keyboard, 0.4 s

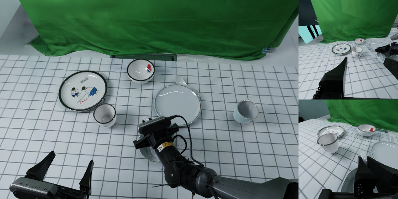R -4 610 254, -37 48 80, 91 2 41, 16. L -202 518 109, 21 25 95, 97 5 -23, 99. Camera 676, 0 87 49, 100 0 0

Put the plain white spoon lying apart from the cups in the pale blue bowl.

R> z18
